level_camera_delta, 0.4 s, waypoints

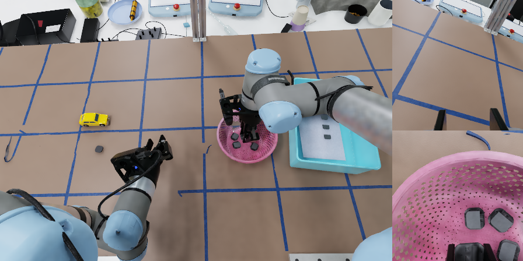R 130 728 312, -3 98 -17, -15 17 97, 29. L -155 663 275, 7 46 89, 93 -36 11, 42. Camera 806, -4 91 42, 100 5 0

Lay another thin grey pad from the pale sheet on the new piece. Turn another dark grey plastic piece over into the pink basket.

R509520501517494497471 L479507503489490495499
